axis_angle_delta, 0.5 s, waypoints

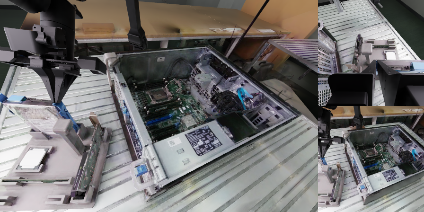R 513 -58 172, 71 12 -70, 16 -99 -1, 1. Camera 678 157 398, -66 2 -75, -13 98 14

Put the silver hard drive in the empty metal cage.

position: -3.6 2.6 15.2; rotation: -0.04 -0.14 -0.99 4.1; gripper: 0.0
